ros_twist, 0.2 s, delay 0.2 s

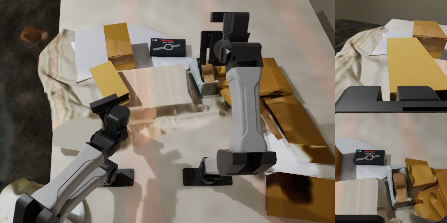R 337 -194 324, 76 2 -65, 2 -100 0, 73. L 249 198 129, 86 42 -28, 44 -90 1, 0. Camera -143 -16 866, 46 -3 -89, -1 -100 2

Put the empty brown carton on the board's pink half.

right_twist: {linear: {x: 0.000, y: 0.000, z: 0.000}, angular: {x: 0.00, y: 0.00, z: 0.00}}
right_gripper: {position: 0.073}
left_twist: {linear: {x: -0.073, y: -0.110, z: 0.007}, angular: {x: 0.00, y: -0.03, z: -0.06}}
left_gripper: {position: 0.000}
